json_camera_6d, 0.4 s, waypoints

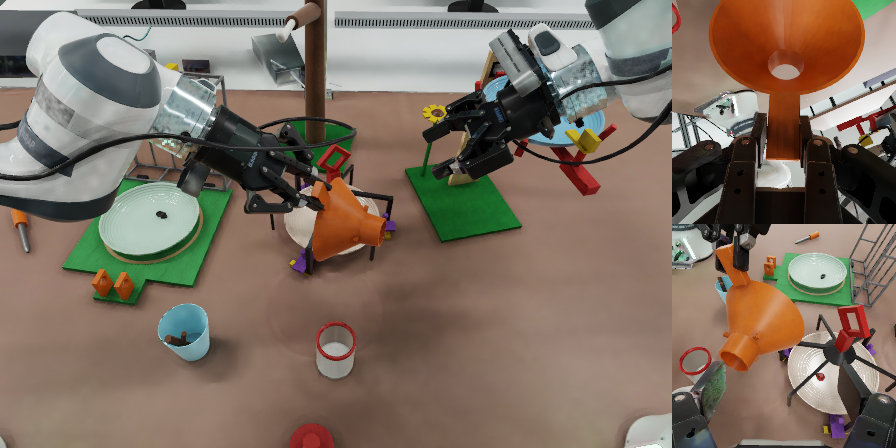R 141 -103 644, -82 38 42, -3 -76 65, 78. L -25 -42 607, 79 43 44, 31 -90 32, 24. Camera 728, 3 -65 -76
{"right": {"position": [0.141, -0.103, 0.644], "rotation": [-0.566, -0.523, -0.637, -0.025, -0.761, 0.648], "gripper": 0.078}, "left": {"position": [-0.025, -0.042, 0.607], "rotation": [-0.533, 0.109, 0.839, 0.314, -0.895, 0.316], "gripper": 0.024}}

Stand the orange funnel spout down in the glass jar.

{"right": {"position": [0.151, -0.140, 0.633], "rotation": [-0.552, -0.524, -0.648, -0.038, -0.761, 0.648], "gripper": 0.078}, "left": {"position": [-0.036, -0.029, 0.608], "rotation": [-0.371, -0.213, 0.904, 0.527, -0.850, 0.016], "gripper": 0.000}}
